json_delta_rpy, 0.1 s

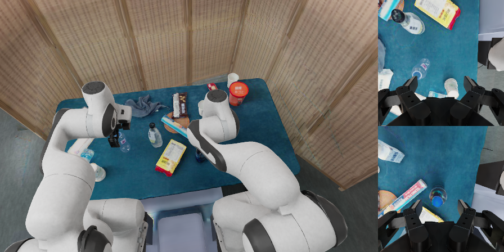R 331 -155 244, 0 -1 -100, -98 -21 0, 65. L 331 253 307, -1 2 -100, -100 -1 1, 85. Camera -142 -26 1190, 50 -3 -87, -5 -100 1

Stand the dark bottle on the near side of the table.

{"right": {"position": {"x": 0.4, "y": 4.3, "z": -2.8}, "rotation": {"roll": 0.0, "pitch": -0.2, "yaw": 0.6}}}
